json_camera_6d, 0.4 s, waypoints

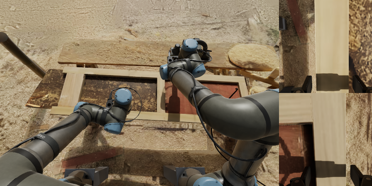R 256 -124 1031, -2 38 92, 6 -92 38, 67. L -97 133 923, -11 38 92, 6 -92 38, 66. Camera 932, 1 -38 -92
{"right": {"position": [0.256, -0.124, 1.031], "rotation": [-0.998, -0.062, 0.000, 0.057, -0.923, 0.382], "gripper": 0.067}, "left": {"position": [-0.097, 0.133, 0.923], "rotation": [-0.992, -0.099, -0.074, 0.063, -0.921, 0.384], "gripper": 0.066}}

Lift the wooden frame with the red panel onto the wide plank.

{"right": {"position": [0.255, -0.119, 1.043], "rotation": [-0.998, -0.063, -0.007, 0.056, -0.920, 0.387], "gripper": 0.054}, "left": {"position": [-0.099, 0.138, 0.934], "rotation": [-0.993, -0.095, -0.077, 0.058, -0.920, 0.387], "gripper": 0.054}}
